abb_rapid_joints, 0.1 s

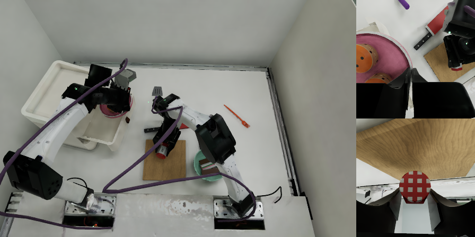R joints 42 131 105 -75 -21 59, 223 16 72, -39 13 -91, -33 -94 0, 44. L joints -17 88 84 -50 16 8, 348 158 231, 46 -43 -78, -53 -84 15, 4. Camera -89 -42 963, 47 0 -88, 3 -100 2
T_ROB_R: MoveAbsJ [42.2,131.0,104.8,-74.7,-21.2,58.9], vmax, fine, tool0;
T_ROB_R: g_MoveTo 43.6;
T_ROB_L: MoveAbsJ [-16.8,88.4,83.9,-49.6,15.8,7.9], vmax, fine, tool0;
T_ROB_L: g_MoveTo 3.6;

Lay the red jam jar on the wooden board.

T_ROB_R: MoveAbsJ [42.3,132.0,103.4,-70.8,-20.9,59.1], vmax, fine, tool0;
T_ROB_R: g_MoveTo 29.7;
T_ROB_L: MoveAbsJ [-13.8,87.4,81.4,-46.7,22.5,9.0], vmax, fine, tool0;
T_ROB_L: g_MoveTo 0.0;
